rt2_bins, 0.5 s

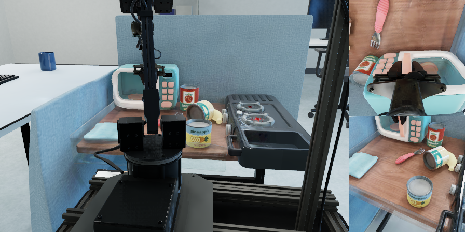R 454 106 108, 25 1 -97, 3 100 1, 19. Camera -401 -90 302, 93 13 -34, 13 -99 0

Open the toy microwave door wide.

0 91 143 128 126 131 54 255
